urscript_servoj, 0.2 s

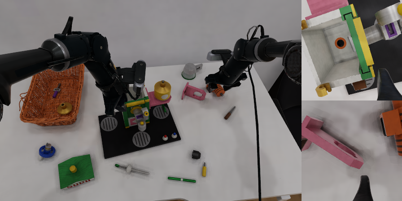R joints -2 137 -95 9 37 -13, 495 -309 88, 22 8 -97, 8 -100 -6, 54. L joints -31 125 -98 -10 56 72, 389 35 186, 7 -23 -97, -98 17 -11, 25. Camera 8 -5 695, 60 -7 -80, -11 -99 0
servoj([-0.0392, 2.3877, -1.6510, 0.1484, 0.6472, -0.2298]) # right
rq_move(118) # right
servoj([-0.5336, 2.1891, -1.7031, -0.1796, 0.9699, 1.2565]) # left
rq_move(191) # left

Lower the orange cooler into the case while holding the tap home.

servoj([-0.0733, 2.4934, -1.7562, 0.0355, 0.5880, -0.3788]) # right
rq_move(190) # left
